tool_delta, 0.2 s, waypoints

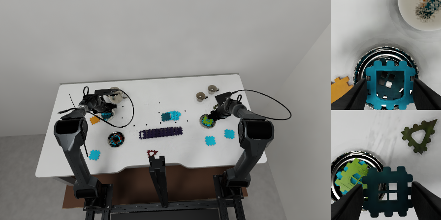R 265 958 543, -10 93 35, 95 -2 32, 52. L -367 973 589, -2 96 29, 100 0 8, 51. Camera 1024, -2 86 52, 100 2 0

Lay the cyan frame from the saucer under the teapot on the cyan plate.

R484562519506499483489 L500500500500500500492
